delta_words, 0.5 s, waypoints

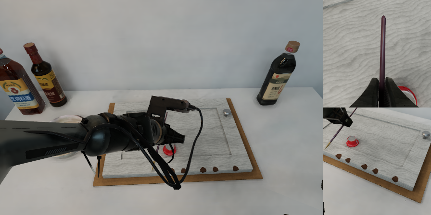R 236 341 111, -46 45 77, 86 0 51, 99. L -6 457 344, 20 79 58, 95 -1 -31, 4. Camera 540, -1 72 70, 100 2 0

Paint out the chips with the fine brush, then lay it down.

R right 0 open 1 L right 37 up 45 away 43 tipaway 3 cw 4 tipright 1 close 4
